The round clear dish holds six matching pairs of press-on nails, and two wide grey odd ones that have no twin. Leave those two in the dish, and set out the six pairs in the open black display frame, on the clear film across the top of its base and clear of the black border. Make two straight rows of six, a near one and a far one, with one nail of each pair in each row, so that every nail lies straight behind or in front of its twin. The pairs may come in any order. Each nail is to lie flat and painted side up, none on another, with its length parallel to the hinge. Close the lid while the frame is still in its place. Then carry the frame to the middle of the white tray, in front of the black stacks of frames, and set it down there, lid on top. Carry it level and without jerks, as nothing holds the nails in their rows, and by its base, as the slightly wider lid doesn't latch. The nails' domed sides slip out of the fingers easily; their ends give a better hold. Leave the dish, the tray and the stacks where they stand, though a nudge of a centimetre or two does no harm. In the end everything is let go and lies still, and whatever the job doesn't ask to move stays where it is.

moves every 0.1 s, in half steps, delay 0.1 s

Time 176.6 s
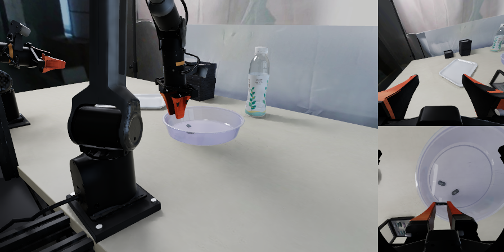C522 R493561429501600507568505427029 L392531477565520574572516432100

R423476502506414498500
R422482502506416498500
R422482502507416497500
R426482507510416498500
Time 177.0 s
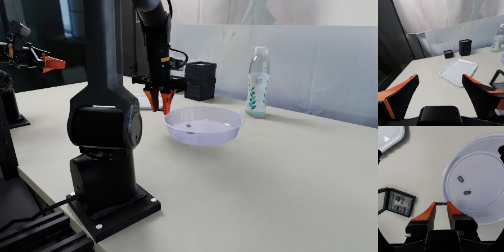C522 R482559429499600508594504466029 L392531477565520574572516432100

R424482510513414499500
R424482510513414499500
R425488512513414499500
R427492515513416499500
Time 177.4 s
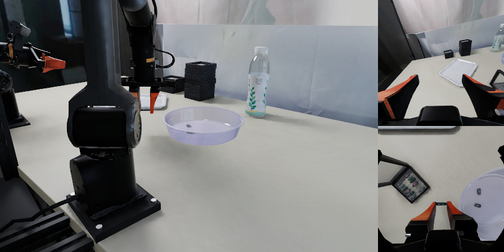C522 R470559430495599510599504513029 L392531477565520574572516432100

R429502521510416498500
R433514526510416498500
R441524529508432499500
R447526535509450501500
